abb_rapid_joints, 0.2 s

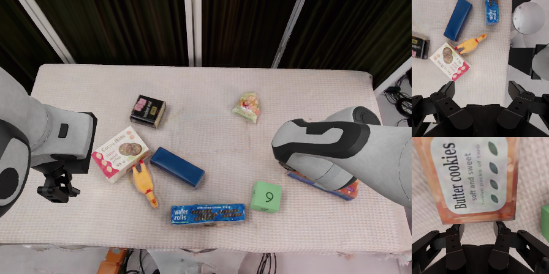R joints -23 17 20 -146 24 166 46, 468 -255 31, 10 20 -98, -88 47 0, 48. L joints -1 -42 1 -154 -1 112 44, 324 246 306, -1 -3 -100, -100 -2 1, 85. Camera 180 2 852, 38 -1 -93, 4 -100 2
T_ROB_R: MoveAbsJ [-22.6,17.2,20.5,-145.9,24.5,166.3,46.0], vmax, fine, tool0;
T_ROB_R: g_MoveTo 48.3;
T_ROB_L: MoveAbsJ [-0.5,-41.7,0.8,-154.1,-1.1,111.9,44.1], vmax, fine, tool0;
T_ROB_L: g_MoveTo 85.0;

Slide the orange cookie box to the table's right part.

T_ROB_R: MoveAbsJ [-25.6,18.5,22.0,-145.1,27.6,166.9,43.6], vmax, fine, tool0;
T_ROB_R: g_MoveTo 48.0;
